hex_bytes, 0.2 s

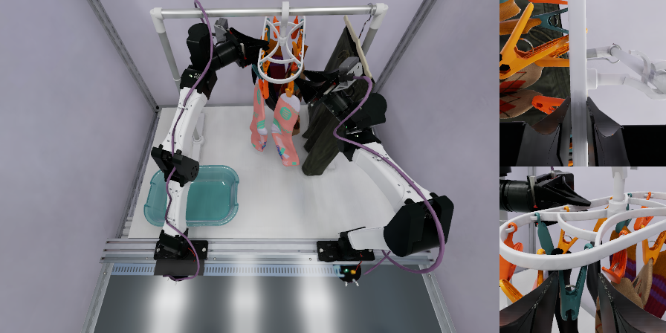R 137 405 522, -67 -42 61, 71 -13 70, 33. L 31 378 635, 85 -10 52, -1 -99 -17, 12. Camera 865, -3 87 49, 100 3 0

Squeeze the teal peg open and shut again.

8038068038008008009E9800800800800800800FFF
